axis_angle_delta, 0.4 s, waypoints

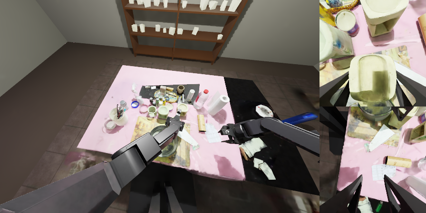R 344 -347 192, -1 34 -94, 100 4 0, 51. L 469 -91 80, 39 -15 -91, -38 -93 -1, 81. Base. Camera 219 24 776, 50 0 -87, 0 -100 0

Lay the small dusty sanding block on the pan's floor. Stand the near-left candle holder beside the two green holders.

right position: 0.0 0.0 0.0; gripper: 5.2
left position: 1.2 -0.1 1.0; rotation: -0.19 -0.98 0.02 1.9; gripper: 3.9
base: 0.0 0.0 0.0
